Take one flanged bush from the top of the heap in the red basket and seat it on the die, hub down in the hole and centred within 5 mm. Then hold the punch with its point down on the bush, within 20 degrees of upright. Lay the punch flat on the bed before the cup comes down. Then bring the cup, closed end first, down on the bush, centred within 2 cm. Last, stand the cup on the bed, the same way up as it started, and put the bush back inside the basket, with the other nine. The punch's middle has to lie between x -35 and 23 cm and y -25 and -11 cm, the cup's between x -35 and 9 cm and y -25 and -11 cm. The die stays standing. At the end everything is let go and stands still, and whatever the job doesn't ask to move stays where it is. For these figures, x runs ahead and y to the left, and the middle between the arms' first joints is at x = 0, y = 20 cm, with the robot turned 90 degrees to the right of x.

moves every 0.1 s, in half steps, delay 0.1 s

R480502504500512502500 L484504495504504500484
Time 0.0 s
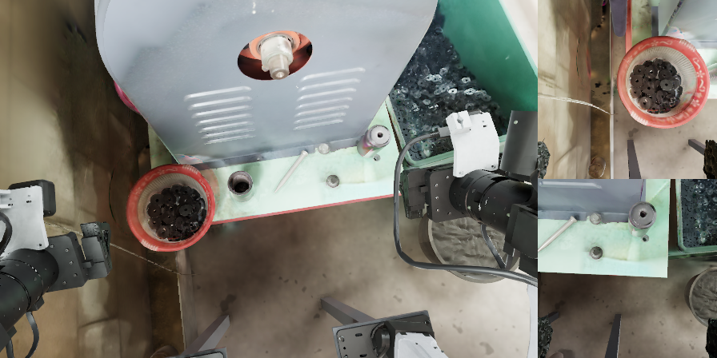C576 R563627281493588546599499517094 L432624261494588548599498516094

R461506507500526504500 L471506490508506501484
R435510507500524504500 L463506487512510501473
R427512508500522504500 L469496490520514504481
R427512510500520504500 L479486492524520504490
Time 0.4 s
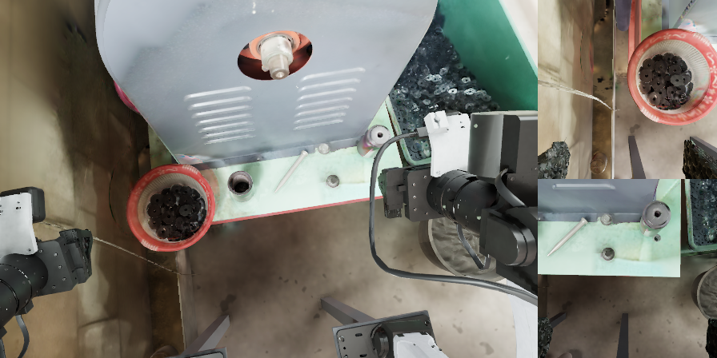C576 R554628280493589545599500514094 L426628258495589546598497517065

R451508512502518502500 L490482499522518504500
R449510514500516502500 L490482501520520504482
R441510511502514502500 L488486501520520504482
R423512510500512502500 L480490496520518504490
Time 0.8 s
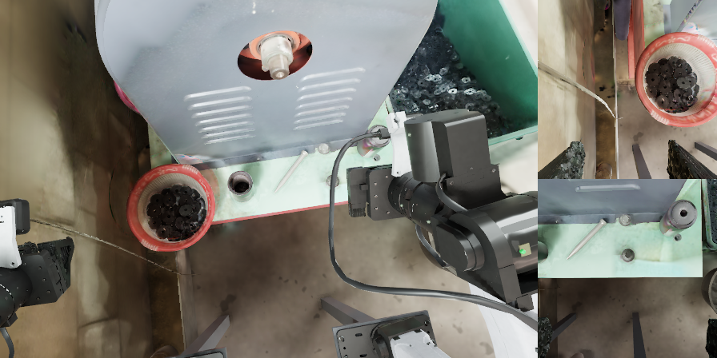C576 R543630280493590544599502512094 L422628257496586551599497513048

R443504512502512502500 L488488497520516504500
R445502516504514502500 L492484499520518504483
R438494517508512505500 L490482499522518506483
R418490518510510505500 L484484497522518506491
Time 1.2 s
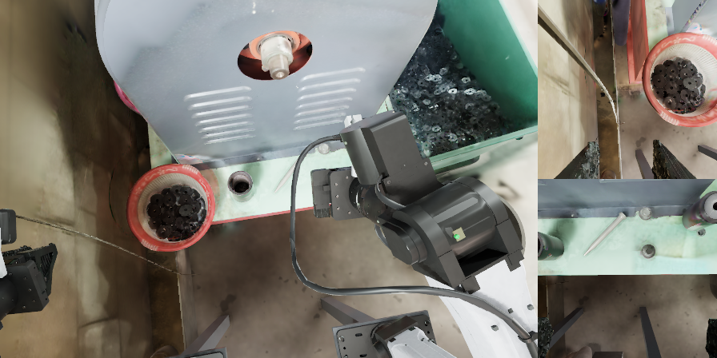C576 R532634280493591540599502512094 L417629255498583555599496509031

R436488519510510505500 L492486499518516503500
R438492519508512507500 L504484504516514503500
R434496519508512507500 L511484509514512503500
R418500518508508507500 L510486507512510503500
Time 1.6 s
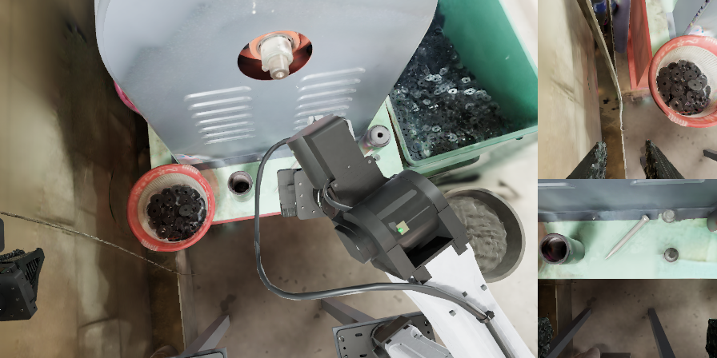C576 R520635281492591540599504512094 L414630254500581559600497506026

R432498517508508505500 L510484505510508503500
R436502517508510505490 L510482505510506503500
R432504517508510507490 L508484503508504501500
R418510518508508507495 L504488500506502500500
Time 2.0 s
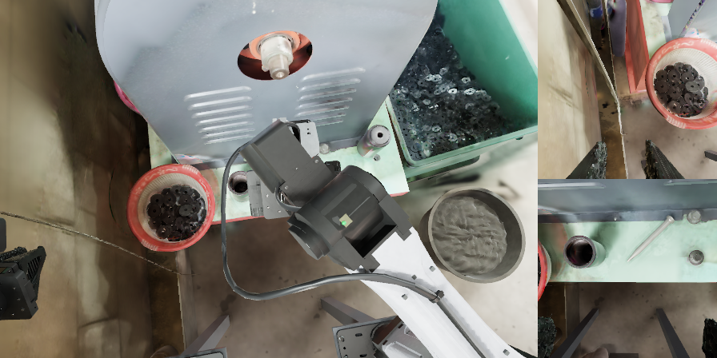C576 R509638281491592539599505512087 L415629255501580561600497503026

R436508517508508507500 L502492500
R436514517508510507490
R437516515506510506490
R423526514506508504494
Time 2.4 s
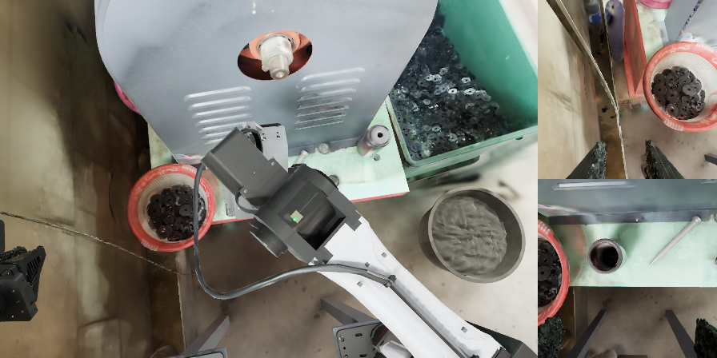C576 R498643282490592538599507511078 L416628255502578562600497502026

R439518513506508504500
R441520513506508504489
R437518513506508504489
R423528512506508504494
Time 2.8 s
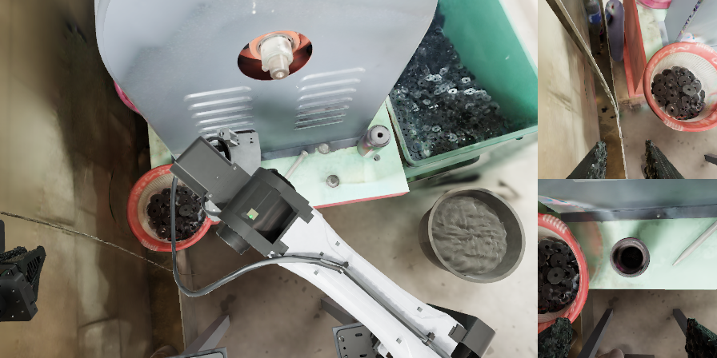C576 R489649281489593536599507511068 L416628255502578562600497502026

R441522511504508502500
R443526512504508502490
R439522513506508504490
R423528512506508506494
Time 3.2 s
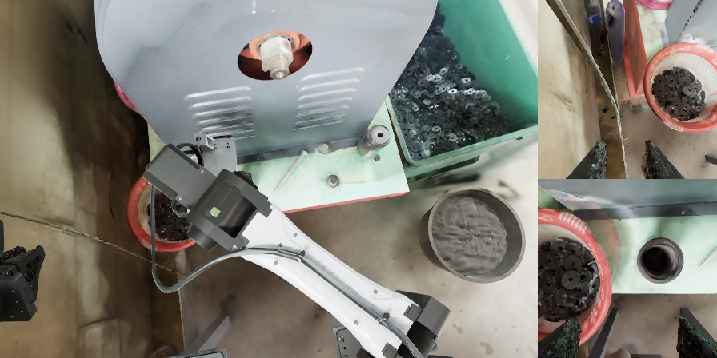C576 R479655282490593535599507510058 L416628255501578562600497502026

R439522507504506504500
R441528507504506502489
R441530507502506500490
R429538507502506500495
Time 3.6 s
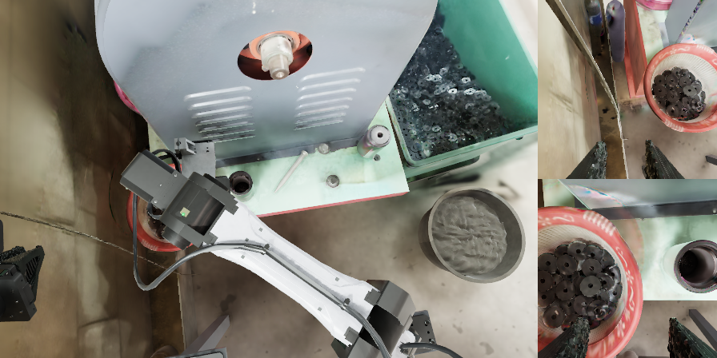C576 R470661282489593534599508510047 L416627255501578563600497502026

R440560499497504492494
R459576491493506483494
R481560492493506481500
R490556493494506479500
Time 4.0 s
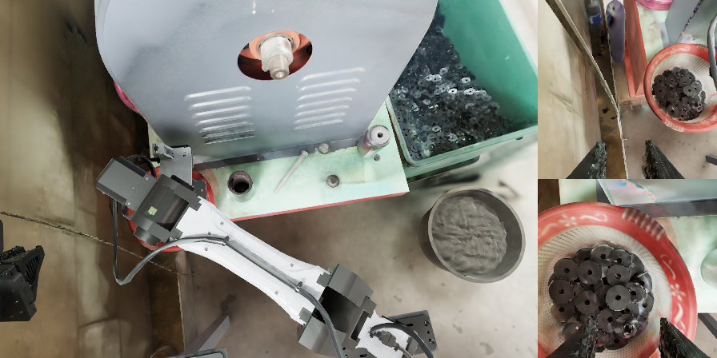C576 R459671282490594532599508510039 L416627255501578563600497502026

R499548492494504477500
R503546492494504477500
R509540489494504477500
R515536489496504480500
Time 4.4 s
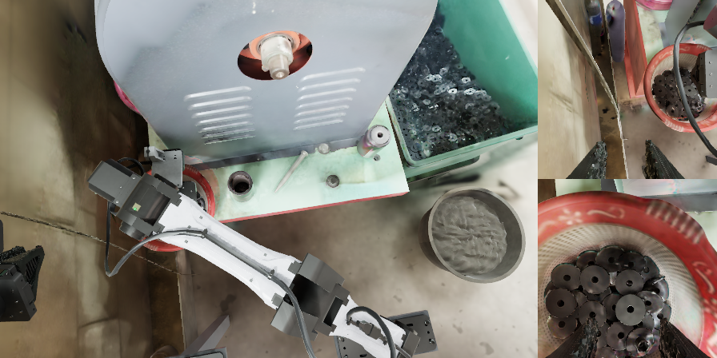C576 R455678283494595529600503509039 L416627255501578563600497502026

R515530491497504482500
R513526493497504484500
R510526495499502484500
R511526493499502484500
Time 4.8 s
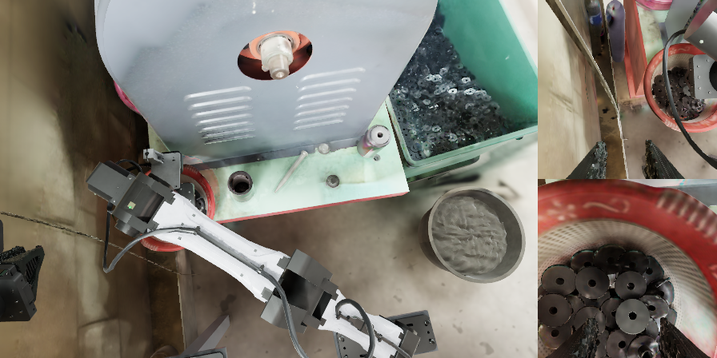C576 R454682283497596527600501509039 L416627255501578563600497502026

R515526491497502484500
R513524493499502484500
R515522493499502484500
R517518491499502486500
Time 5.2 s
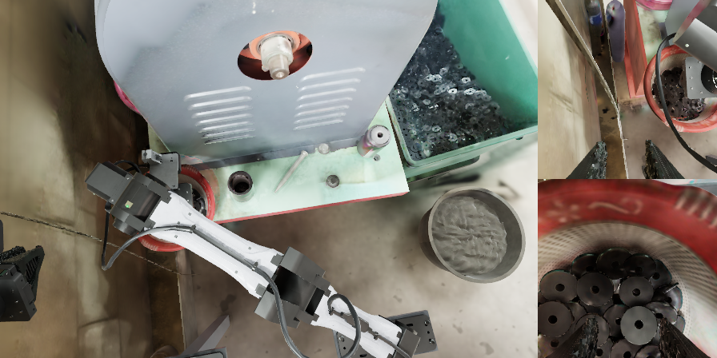C576 R452685283498596527600500509039 L416627255501578563600497502026

R519514489499502486500
R521510490499502486500
R521510490499502486500
R521510490499502486500
R519510489499502486500
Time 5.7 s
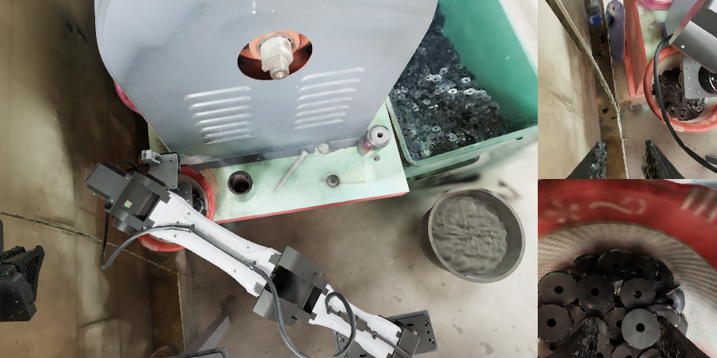C576 R452685283499596527600499509039 L416627255501578563600497502026

R517508491499502488500
R512506495501502492500
R510502497
R506500500
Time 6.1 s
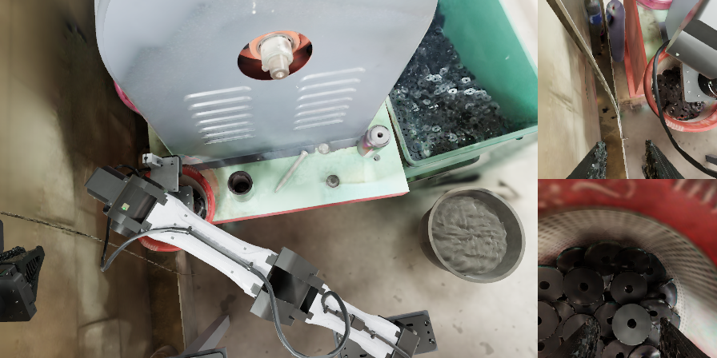C576 R454686282503596526599494509039 L416627255501578562600497502026

R506500498
R504500498
hold
R498492502
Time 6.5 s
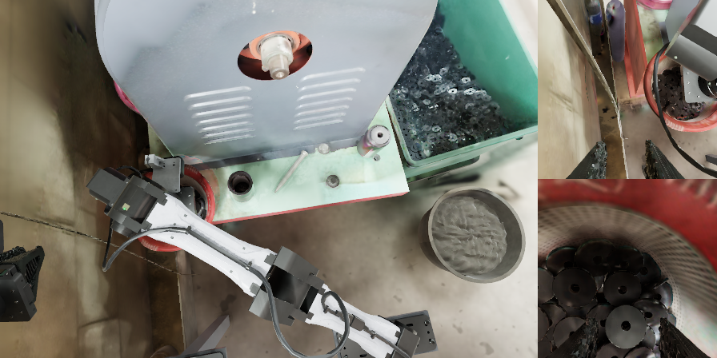C576 R455688282505596526599492508039 L416628255501578562600497502026

R498492502
R498492502
R496488502
R494486504
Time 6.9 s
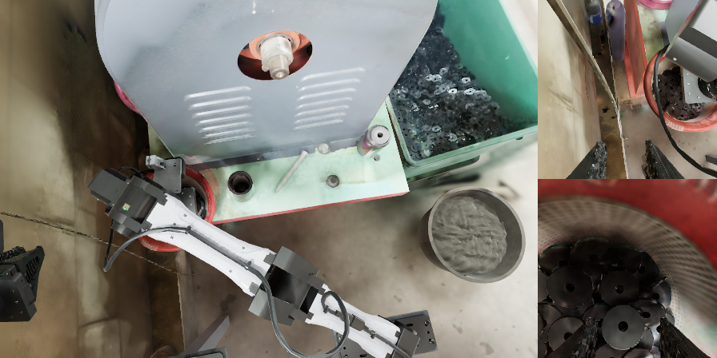C576 R455688282507596526599491508039 L416628255501578562600497502026

R494486504
R494486504
R494490500
R494496498
R494504494
R492510493
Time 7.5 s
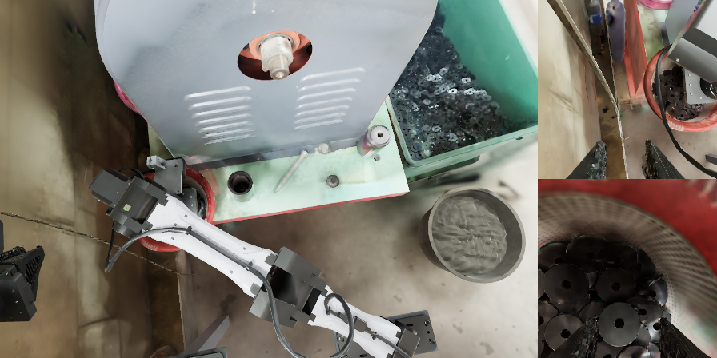C576 R456688281507596526599491508039 L415628255501578562600497502026

R488508495
R486508495502500504500
R486506495
R488506495
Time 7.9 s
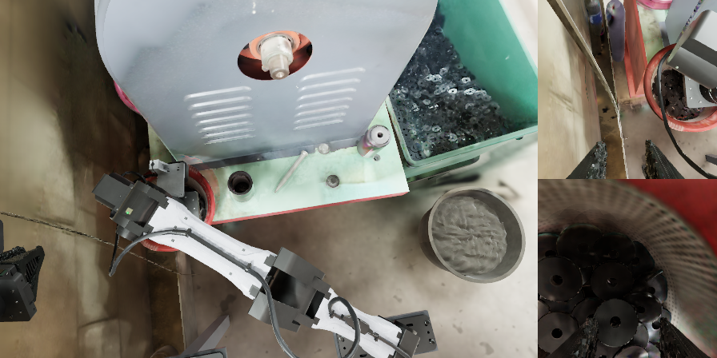C576 R457690280507596525599491509039 L415628255501578562600497502026

R492504497
R492500499
R492498499
R492496499
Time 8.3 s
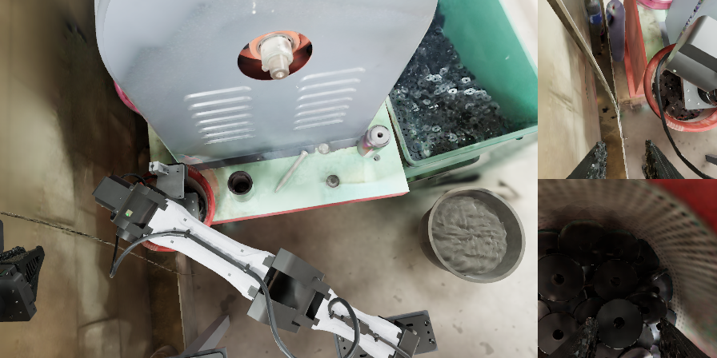C576 R456691279507596525599491509039 L415628255501578562600497502026

R492496499
R492496499
R494496500
R496498500
hold
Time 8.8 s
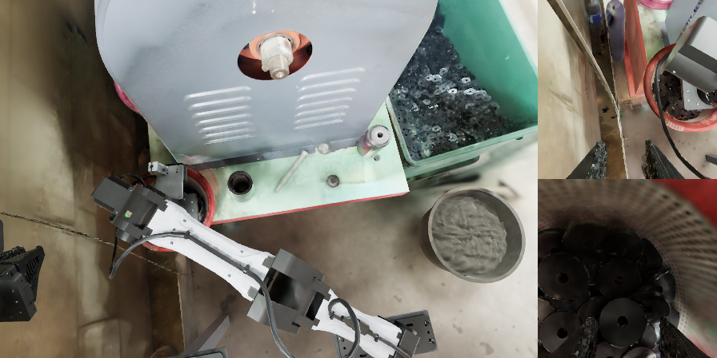C576 R456691279506596526599491508039 L415628255501578562600497502026

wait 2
R498504502
R498510504
R498510504
R500518504
R502524504
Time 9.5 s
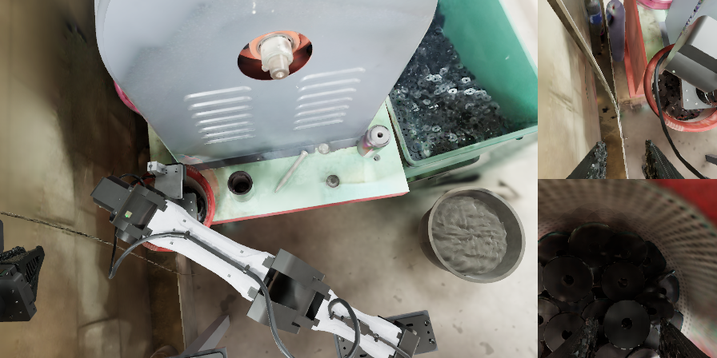C576 R455691280505596526599492508039 L415628255501578562600497502026

R504524502
R504520502
R504516502
R504516502
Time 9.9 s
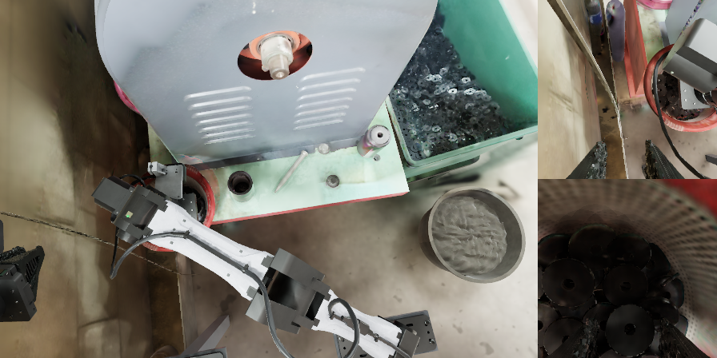C576 R455692280505596527599493508039 L415628255501578562600497502026

R506516500
R506516500
R506514500
R504510500
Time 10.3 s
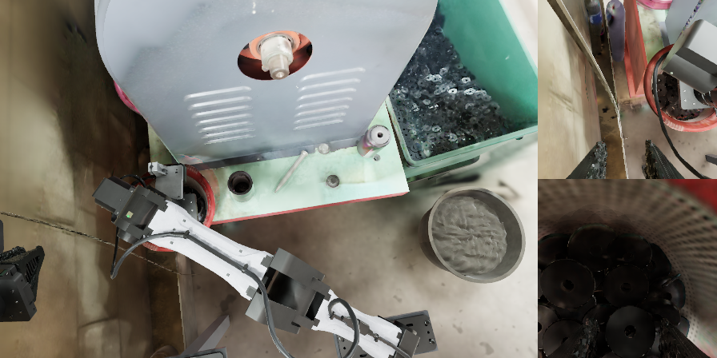C576 R455693280505596527599493508039 L415628255501578562600497502026

R504510500
R504510500
R502510500
R502508498
R502508498
R502508498
R502508498
R500506500
R500504500
R500506500
R498504500
R498504500
R498504500
R498504500
R498504502
R498504500
hold
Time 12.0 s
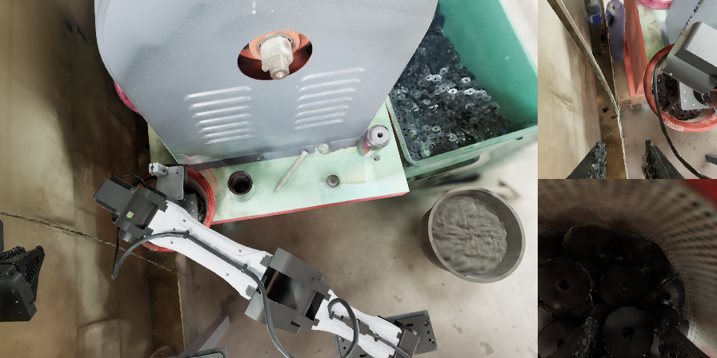C576 R455694280506596526599492509039 L415628255501578562600497502026

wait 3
R500502500
R500502500500500500495
R500502500500500500495
R500502500500500500492
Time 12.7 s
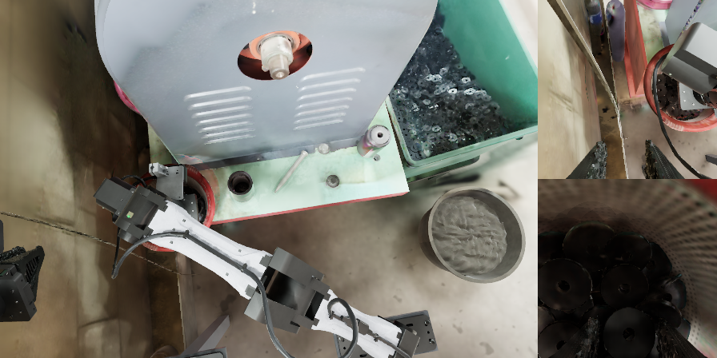C576 R455694280505596526599492509036 L415628255501578562600497502026

R502502500500500500492
R502502500500500498492
R502502498498500498492
R502502498498500498495
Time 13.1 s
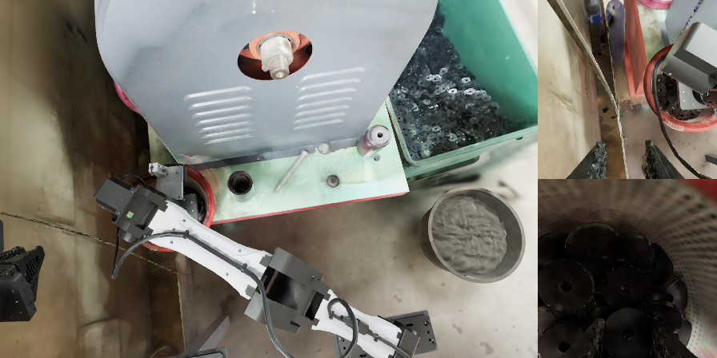C576 R455694280505596526599492509030 L415628255501578562600497502026

R500500500500500500495
R498496500500500500506
R498496500
hold
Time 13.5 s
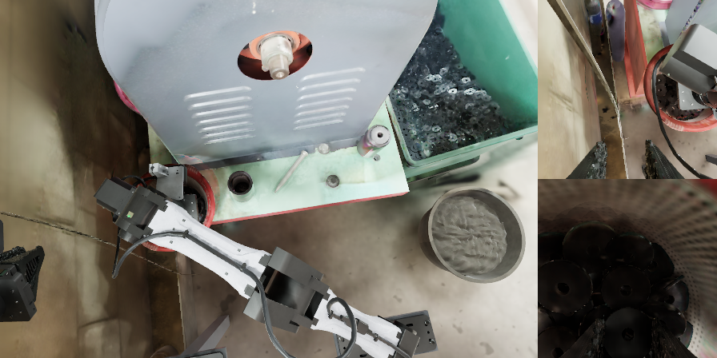C576 R455694280505596526599492509030 L415628255501578562600497502026

hold
R502496500
R502496498
R504498498
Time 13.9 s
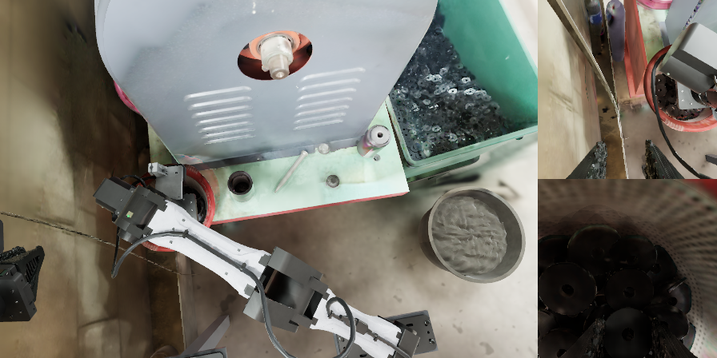C576 R454694280505596526599493509030 L415628255501578562600497502026

R504498498
R504498498
R504498498
R504500498
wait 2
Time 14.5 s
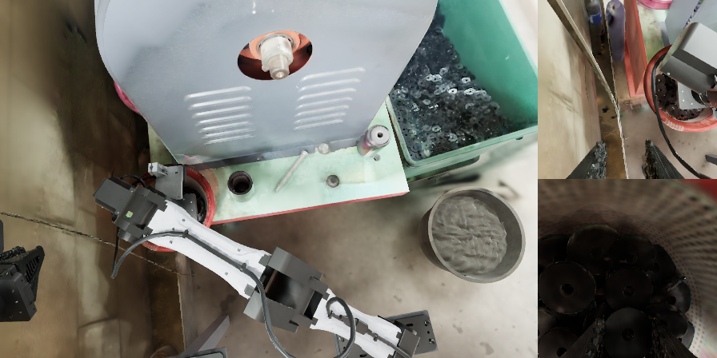C576 R454694280505596526599492509030 L415628255501578562600497502026

hold
R494484506502500504500
R485470511504500506500
R483438511509500517500
R486416505512500523500
R508396495514498521500
R515356493520498528500
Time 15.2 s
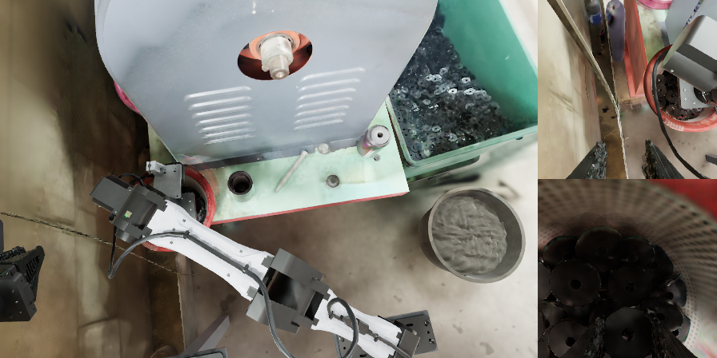C576 R455691280504596527599493509030 L415628255501578562600497502026

R515330519529498536500
R519328544537498537500
R538376551536498529500
R560424553533502517500
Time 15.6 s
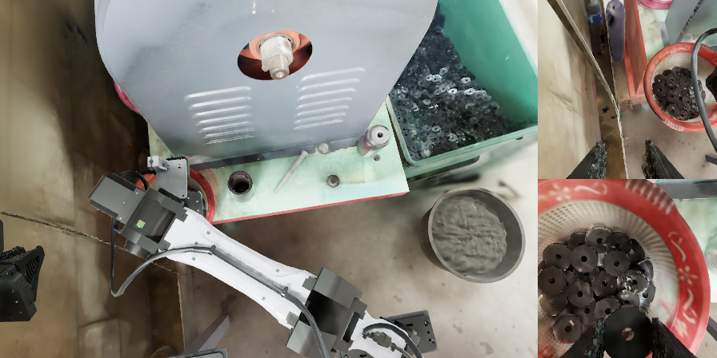C576 R460671279493594534599504510030 L415628255501578562600497502026

R576456548529502508500
R547460542525502510500
R543454541527500512500
R549448544529500514500
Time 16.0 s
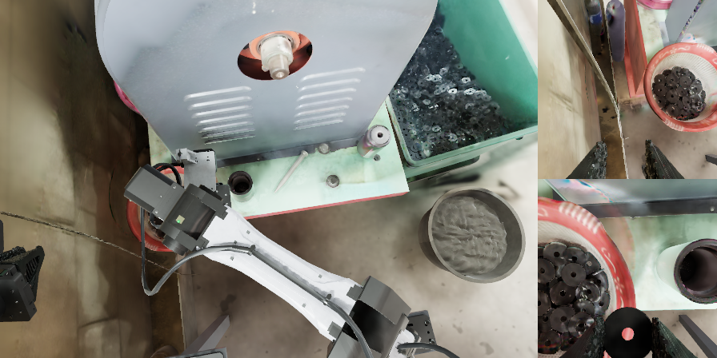C576 R472670282495592539600501510030 L415628255501578562600497502026

R571452544529502512500
R553450542529502512500
R549448544531500514500
R551454544531500512500
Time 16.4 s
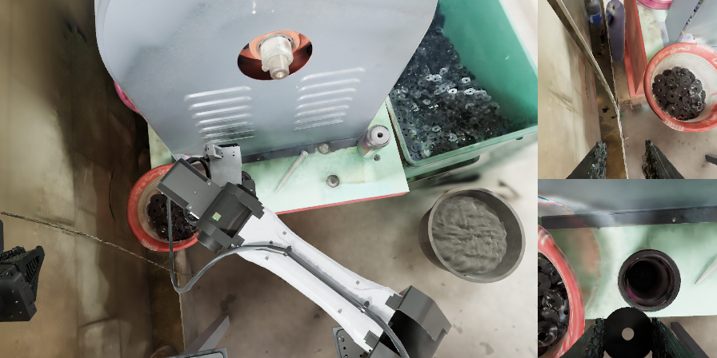C576 R484669285496590543600500509030 L415628255501578562600497502026

R569460543529500510500
R551456542527502512500
R551454544529500512500
R553456542531498510500
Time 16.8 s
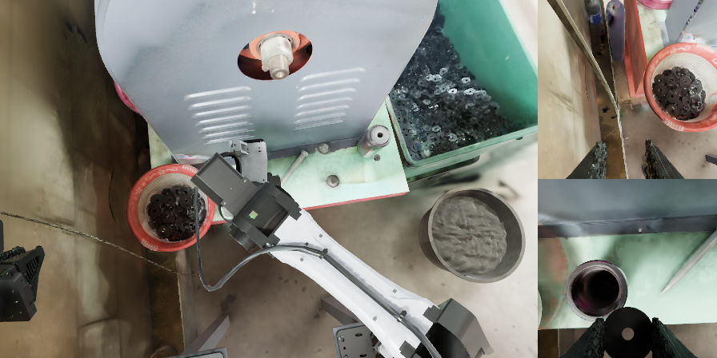C576 R495668288496588547600500508030 L415628255501578562600497502026

R571462544531500508500
R551458540529500510500
R549454544531500512500
R553456544531498510500
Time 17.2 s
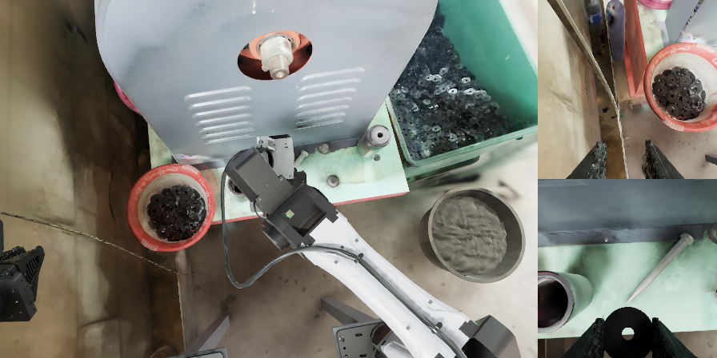C576 R506668291497586551600499508030 L415628255501578562600497502026

R569460543533498511500
R547458538529498510500
R543458537529496512500
R545458540531494512500
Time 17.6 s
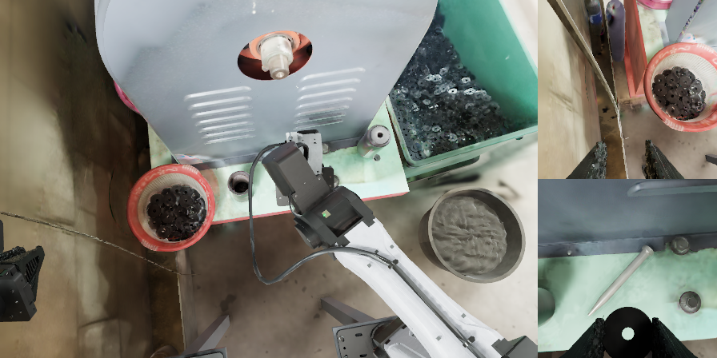C576 R518668294499583556600497506030 L415628255501578562600497502026

R563464539531494512500
R575460544533498511500
R567454547537494511500
R563454547537492511500
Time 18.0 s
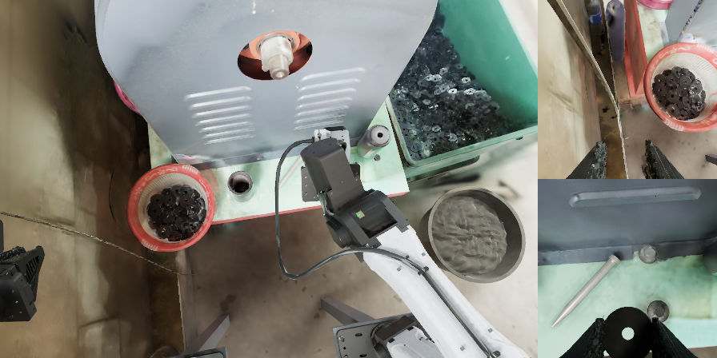C576 R531668297499580560600497505030 L415628255501578562600497502026

R535456539533492511500
R537454541535494509500
R545454544535496509500
R565456545538498507500
